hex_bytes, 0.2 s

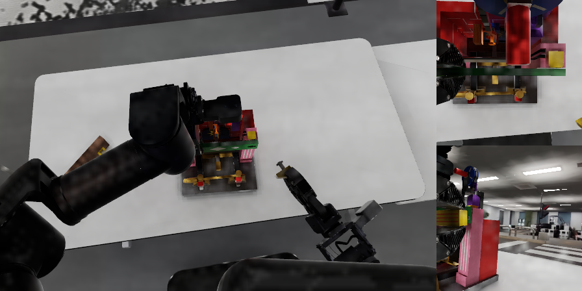R 182 760 212, -56 -4 83, 3 100 7, 22. L -51 736 280, 15 99 1, 7 0 -100, 10. Camera 925, 0 93 36, 100 0 0

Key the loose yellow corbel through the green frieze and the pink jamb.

6D07FF8B58239057EFFFF800800800800800800FFF
